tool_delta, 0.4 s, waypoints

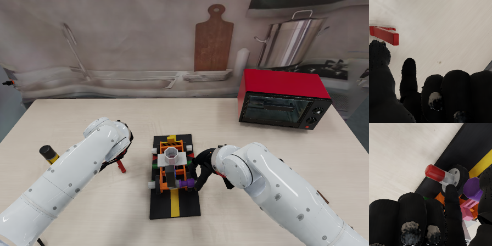R 32 606 301, -47 75 -46, 9 -47 -88, 35, tips -12 -131 195, -3 -180 191, -4 -127 90, 6 -125 86, 10 -127 69. L -248 607 419, -27 92 -29, -14 26 96, 25, tips -24 141 189, -19 169 181, -11 134 94, -1 132 79, 10 126 67. Camera 699, -1 73 68, 100 2 0

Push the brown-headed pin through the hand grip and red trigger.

R500500500500500500502t500500500i500501500m500500500l500500500 L509491494481492545503t500500500i500500500m500500500
